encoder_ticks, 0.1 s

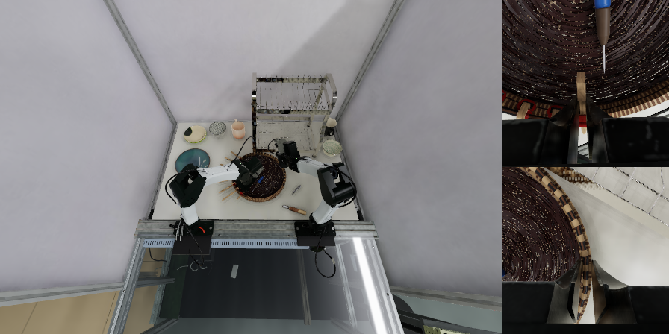R joints 21 97 50 0 -1 -5, 376 -159 56, 63 27 -73, 44 -90 4, 14. L joints -52 104 67 -41 -2 -13, 206 46 46, 17 -15 -97, -62 -78 1, 7. Camera -190 -4 979, 50 2 -87, 1 -100 -2
2287,3152,2620,2045,2031,1989,14,1460,3228,2808,1584,2022,1901,7

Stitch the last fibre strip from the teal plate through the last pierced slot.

2285,3162,2615,2024,2037,1988,0,1457,3212,2802,1580,2015,1896,0
